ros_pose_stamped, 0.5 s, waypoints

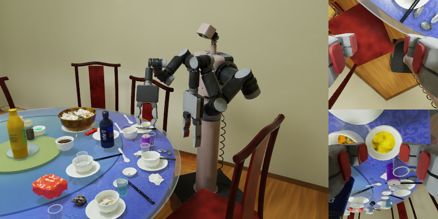R 461 -26 96, 18 32 -93, -84 54 2, 59. L 344 424 169, 1 -1 -100, 3 -100 1, 106. Camera 951 1677 850, -32 -88 -34, -94 34 0
right_pose: {position: {x: 0.4615, y: -0.0259, z: 0.0963}, orientation: {x: -0.467, y: 0.864, z: 0.099, w: 0.157}}
right_gripper: {position: 0.0587}
left_pose: {position: {x: 0.3439, y: 0.4243, z: 0.1686}, orientation: {x: 1.000, y: 0.015, z: 0.006, w: 0.003}}
left_gripper: {position: 0.1060}

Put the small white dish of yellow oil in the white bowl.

right_pose: {position: {x: 0.5297, y: -0.0449, z: 0.1001}, orientation: {x: -0.325, y: 0.922, z: 0.097, w: 0.185}}
right_gripper: {position: 0.0578}
left_pose: {position: {x: 0.3440, y: 0.4245, z: 0.1687}, orientation: {x: 1.000, y: 0.016, z: 0.006, w: 0.003}}
